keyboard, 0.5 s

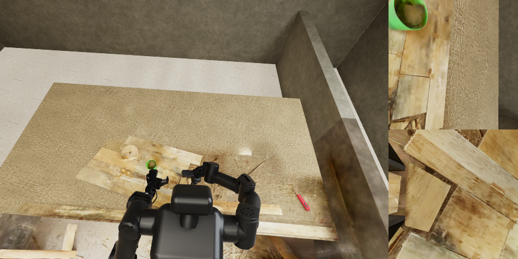R -7 1459 485, -43 90 -8, -18 0 98, 58. L -208 1322 488, 18 59 79, 98 -1 -21, 107. Camera 1475, 2 84 54, 100 -2 0

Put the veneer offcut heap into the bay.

R> a1 z12
